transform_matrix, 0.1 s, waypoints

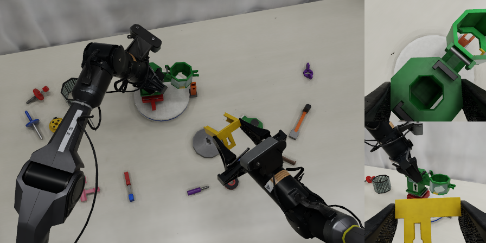R 307 -134 212, 87 47 -17, 48 -88 -1, 60. L 520 24 133, 33 -33 -88, -71 -70 0, 67. Camera -6 9 986, 42 -5 -91, -13 -99 0
right matrix: 0.154 0.477 0.866 0.307 0.077 -0.879 0.470 -0.134 0.985 -0.006 -0.172 0.212; gripper: 0.060
left matrix: 0.621 -0.712 0.327 0.520 -0.630 -0.702 -0.332 0.024 0.466 0.000 -0.885 0.133; gripper: 0.067

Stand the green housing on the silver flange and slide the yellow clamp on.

right matrix: 0.143 0.487 0.862 0.307 0.077 -0.873 0.481 -0.133 0.987 -0.002 -0.163 0.212; gripper: 0.019
left matrix: 0.607 -0.714 0.349 0.523 -0.621 -0.700 -0.353 0.022 0.496 -0.003 -0.868 0.142; gripper: 0.026
